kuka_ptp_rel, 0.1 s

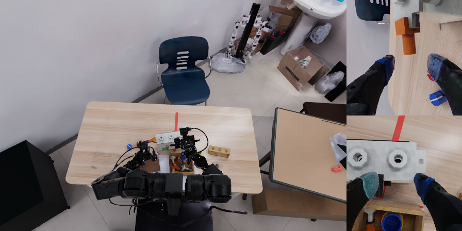R joints 19 17 -44 96 18 -32 -54, 347 -24 165, 68 17 -71, 24 -97 0, 44. L joints -3 -55 50 95 26 13 15, 307 180 132, 85 -25 -46, -50 -10 -86, 40. Camera -176 15 1324, 50 2 -86, 4 -100 1

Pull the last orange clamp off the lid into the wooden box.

R: PTP_REL {A1 0.11, A2 -0.51, A3 0.17, A4 -0.55, A5 -0.41, A6 -0.51, A7 0.12}
R: GRIP(45.2)
L: GRIP(40.1)
